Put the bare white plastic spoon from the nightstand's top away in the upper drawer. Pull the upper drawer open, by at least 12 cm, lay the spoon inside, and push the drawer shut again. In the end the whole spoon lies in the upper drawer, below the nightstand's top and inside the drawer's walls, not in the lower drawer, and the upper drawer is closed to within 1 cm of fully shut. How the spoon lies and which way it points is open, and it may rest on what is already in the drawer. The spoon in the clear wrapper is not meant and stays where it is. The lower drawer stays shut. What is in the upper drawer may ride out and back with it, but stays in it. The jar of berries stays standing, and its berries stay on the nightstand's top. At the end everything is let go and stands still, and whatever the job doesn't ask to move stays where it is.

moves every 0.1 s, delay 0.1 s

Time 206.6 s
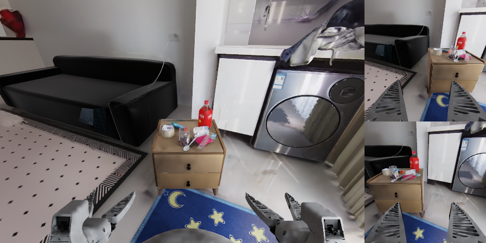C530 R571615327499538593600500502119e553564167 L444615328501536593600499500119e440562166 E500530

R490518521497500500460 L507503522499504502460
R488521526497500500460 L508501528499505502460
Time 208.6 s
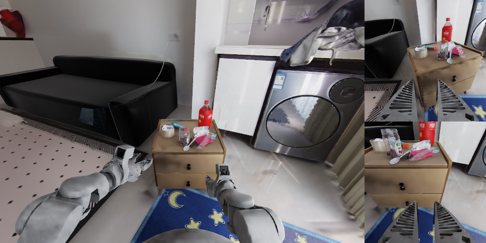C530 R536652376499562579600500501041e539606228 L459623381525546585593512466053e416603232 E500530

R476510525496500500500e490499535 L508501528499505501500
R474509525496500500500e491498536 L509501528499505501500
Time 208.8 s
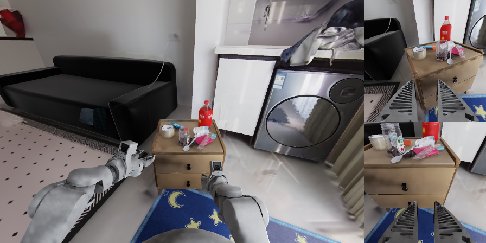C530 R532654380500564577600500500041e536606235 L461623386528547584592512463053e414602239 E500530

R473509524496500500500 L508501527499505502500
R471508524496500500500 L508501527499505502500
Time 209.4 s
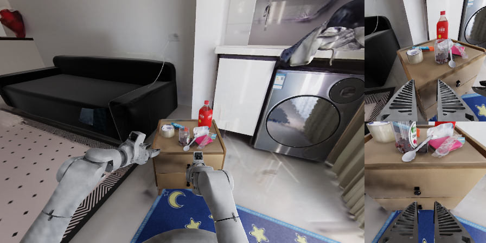C530 R517660392500571571600500500041e530602253 L465625401533550580588515455053e411599256 E500530

R487503512 L506500513500503501500
R486502511498500500500 L504500513
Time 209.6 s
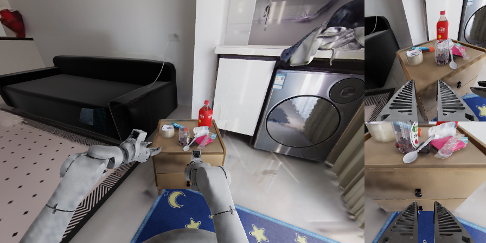C530 R514661395500572570600500500041e529601256 L466626403534550579587515453053e411598259 E500530

R489502509e504498516 L503499511500502500500
R491501509e508501515 L504500508e495493511
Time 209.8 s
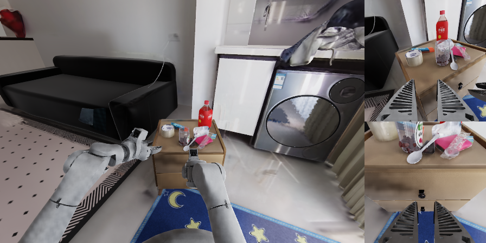C530 R512662396500573568600500500041e529600259 L466626405535551579586515452053e410597261 E500530

R497501508499500500500 L503499507500502501500
R496500506 L500499507
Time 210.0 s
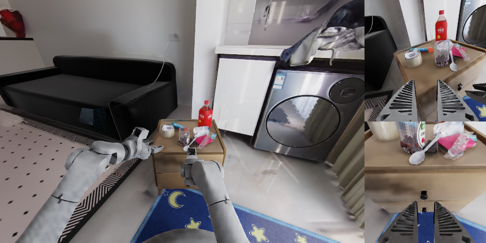C530 R511662398500573568600500500041e530600262 L467626406536551578586515451053e409595263 E500530

R495501505 L501499506
R495502504e508501509 L503500504
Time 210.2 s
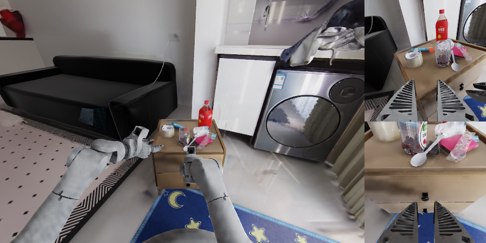C530 R510662398500574568600500500041e530600263 L467626408535551578586516451053e409595264 E500530

R495501504499500500500e510502511 L503500504500502500500
R499500505 L503500504
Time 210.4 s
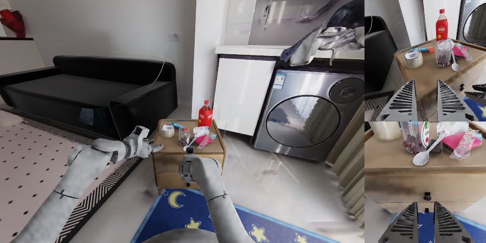C530 R509663399500574567600500500041e531600265 L467626408536551578585516450053e409594265 E500530

R499499504 L502500503
R498500501 L502500501
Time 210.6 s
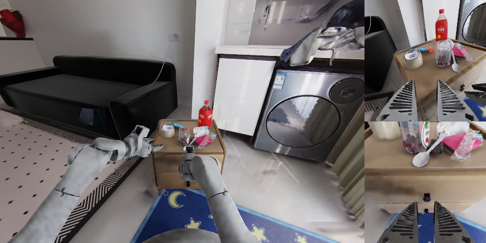C530 R509662400500574567600500500041e532600266 L467626409536551578585516450053e409594266 E500530

R498500500 L502500500
L502500499
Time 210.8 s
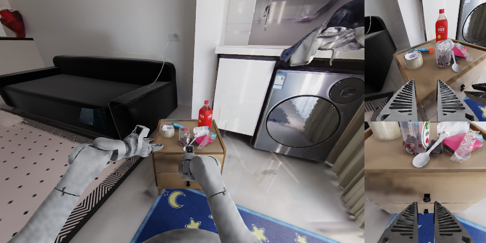C530 R509662400500574567600500500041e532600266 L467626409536551578585516450053e409594266 E500530

L502500499
L502500499
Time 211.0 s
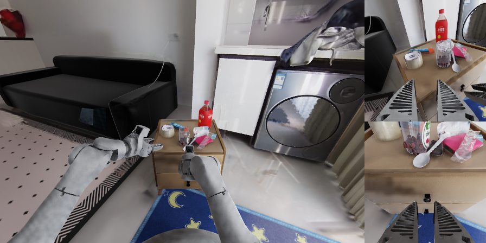C530 R509662400500574567600500500041e532600266 L467626409536551578585516450053e409594266 E500530

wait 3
R502508507500500500495
R504515515500500500495
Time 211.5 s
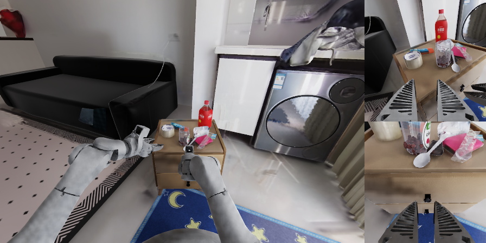C530 R509664400500574567600500500039e532599267 L467626409537551578585516450053e409594266 E500530

R504511516500500500491
R504505514500500500494e512500514
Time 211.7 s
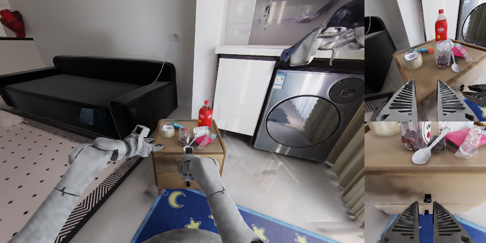C530 R509667403500575567600500501032e534599269 L467626409537551578585516450053e409594266 E500530

R503501510500500500493e512502511
R506499508
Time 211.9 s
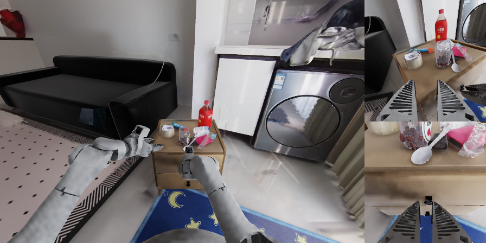C530 R509668405499575566600500501028e535599272 L467626409537551578585516450053e409594266 E500530

R502498504501500500480
R500498502501500500482
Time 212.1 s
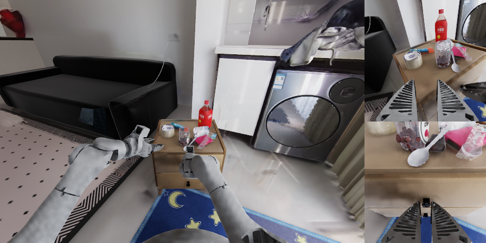C530 R510668406500575567600499500016e536599272 L467626409537551578585516450053e409594266 E500530

R499498501500500501492
R499498501500500501492
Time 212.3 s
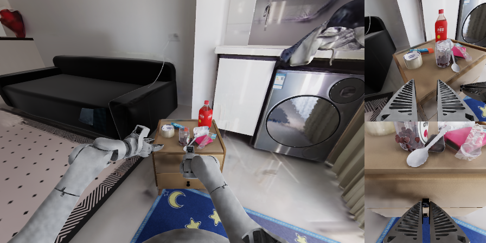C530 R510668406500575567600499500016e536599272 L467626409537551578585516450053e409594266 E500530

R499498501500500501492
R499498492 L515503503495501501488
R499498483 L529505505490503501488
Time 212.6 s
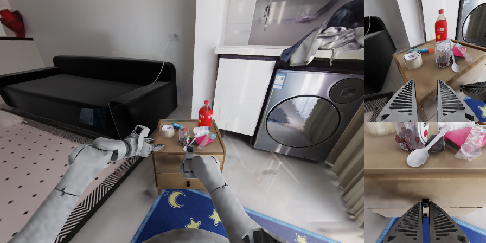C530 R510668405500575567600499500016e536600271 L470628408537554576584515448046e410593269 E500530

R499499483 L524499508492502500495
R499499476e507511479 L521497509494502500500
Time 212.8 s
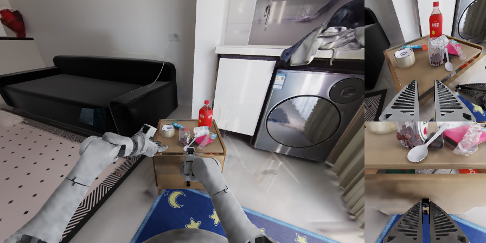C530 R510668401500575566600500500016e537601268 L476628410539559571583512445040e412591276 E500530

R499498468e508513471 L528503506492502501500
R499499469 L526502507493502501500
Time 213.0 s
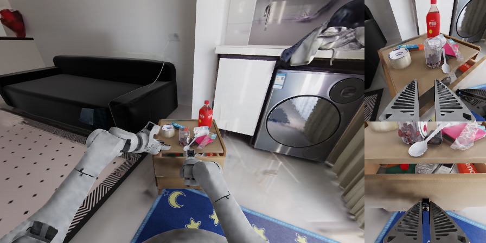C530 R510668395500575566600500500016e538603263 L482631410540563566582509443040e414589282 E500530

R499499468 L526501508494502500500
R499499467 L526503506494502500500
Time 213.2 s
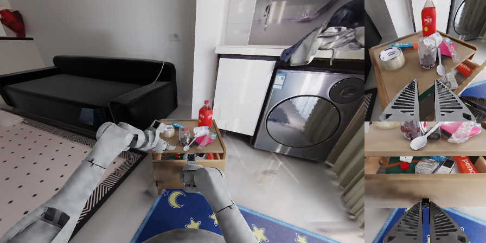C530 R510668389500575566600500500016e539605257 L488631411541566563581507441040e418587287 E500530

R499499469 L526502505494501501500
R499499481 L515499504496500500500
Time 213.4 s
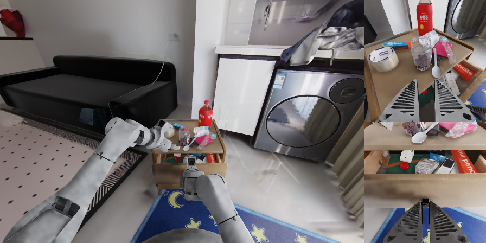C530 R511668383500575566600500500016e539607252 L494633411541569559580504440040e421585292 E500530

R499499484 L511499504498500500500
R499499484 L511503503497500501500
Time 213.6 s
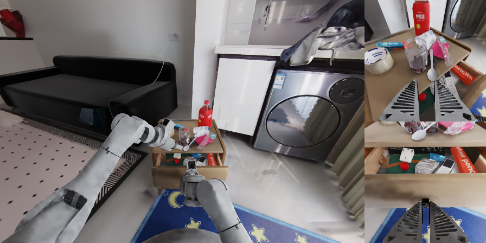C530 R510668380500575566600500500016e540607249 L496633412542570558579503439040e423584295 E500530

R499499485 L511503503e506490512
R499499487 L508500504498500501500e503491510
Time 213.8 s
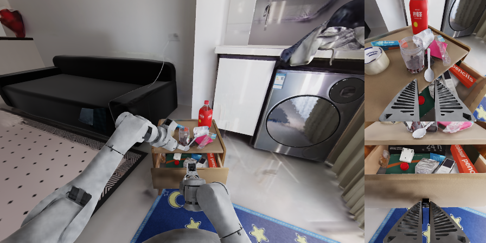C530 R511668377500575566600500500016e540608246 L500634411542572556579501439040e424583297 E500530

R499499489 L503500504
R499499491 L504499504
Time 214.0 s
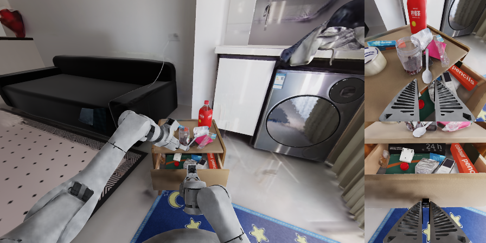C530 R511668375500575567600500500016e540608244 L501634412542572555579501438040e425582298 E500530

R499499493 L503501502499500500500
R499498493e496499490 L502501502
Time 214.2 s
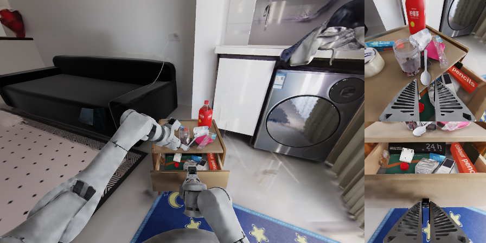C530 R511668373500575567600501500016e540608243 L502634412542573554579500438040e426581299 E500530

R498499493e495498490 L503501503499500501500
R498499493 L504501502
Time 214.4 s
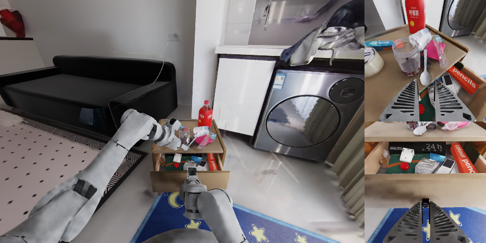C530 R511668372500575567600500500016e540608241 L503635412542573553578500438040e427581300 E500530

R499499495 L501499503
R499499497 L499500502e498495503
